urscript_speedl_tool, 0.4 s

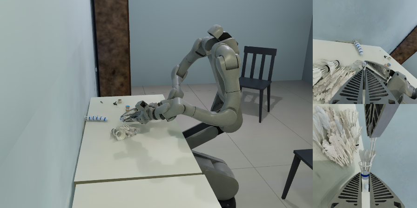R -213 769 1833, -94 22 -25, -27 -95 16, 20. L -150 720 1743, -62 37 69, 50 -50 71, 2. Camera 816, 0 34 94, 100 0 0

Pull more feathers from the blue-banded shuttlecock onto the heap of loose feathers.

speedl(in_tool([-0.003, 0.005, 0.005, 0.24, 0.05, -0.15]), a=5) # right
rq_move(255) # right
speedl(in_tool([-0.022, -0.043, -0.033, -0.01, 0.03, 0.24]), a=5) # left
rq_move(253) # left
